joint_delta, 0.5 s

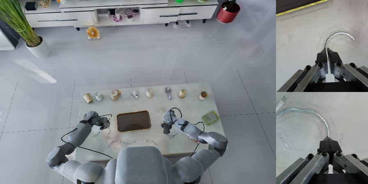R joints -20 38 -49 91 -45 29 -62, 364 -258 44, -1 0 -100, 23 97 -1, 2. L joints 35 -41 22 -82 18 14 66, 392 277 44, -2 -16 -99, -100 10 1, 4. Camera 41 12 1477, 44 -2 -90, -3 -100 1

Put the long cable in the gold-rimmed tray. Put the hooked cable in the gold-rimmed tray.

R514484508532521500477498 L492514493468494513517496
